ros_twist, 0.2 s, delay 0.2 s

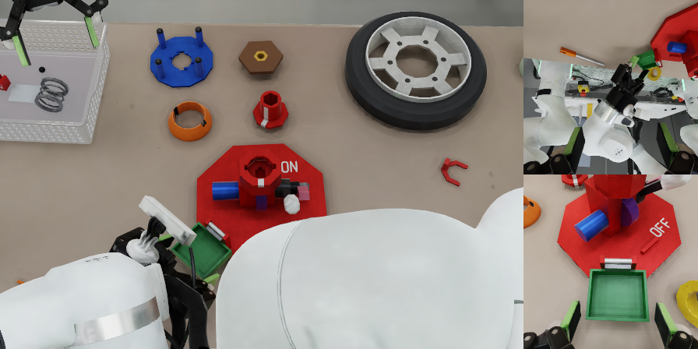R 289 102 37, 53 -46 -71, -66 -75 0, 82. L 464 253 271, -66 -25 -71, 36 -93 -1, 79. Camera -13 -8 861, 47 2 -88, 2 -100 -1

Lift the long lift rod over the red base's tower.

right_twist: {linear: {x: -0.049, y: 0.078, z: 0.052}, angular: {x: -0.09, y: 0.27, z: 0.52}}
right_gripper: {position: 0.040}
left_twist: {linear: {x: 0.000, y: 0.000, z: 0.000}, angular: {x: 0.00, y: 0.00, z: 0.00}}
left_gripper: {position: 0.079}
